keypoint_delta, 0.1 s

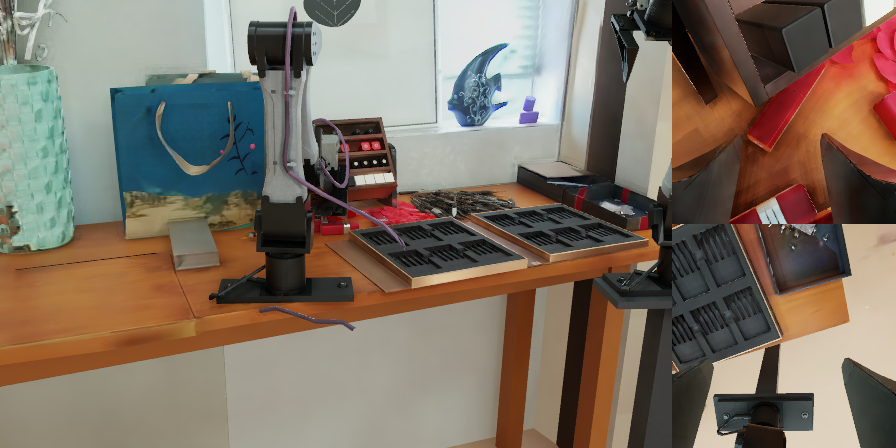R 575 139 1310, -2 87 48, 100 1 2, 87. L -10 417 1354, 29 38 88, 96 -9 -28, 52. Camera 444, 0 31 95, 100 0 0

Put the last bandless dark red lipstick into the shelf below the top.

R500500500500500500500500500 L505498511498496501507495500
